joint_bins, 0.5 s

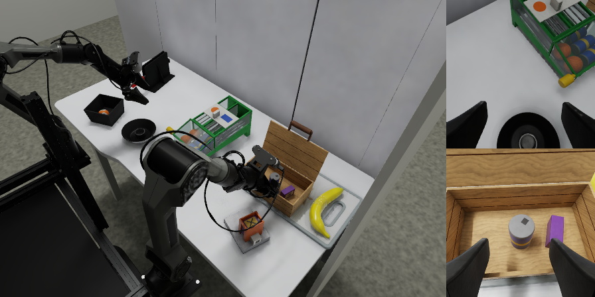R joints 5 93 -34 28 -15 -25, 380 -283 91, 76 0 -64, 0 -100 -1, 61. L joints -3 69 -43 -30 36 53, 293 212 191, 52 -38 -77, -59 -81 1, 79. Camera -122 -603 836, 48 49 -73, 72 -70 0

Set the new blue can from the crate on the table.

125 154 113 108 119 147 122 128 128 128 128 128 128 204
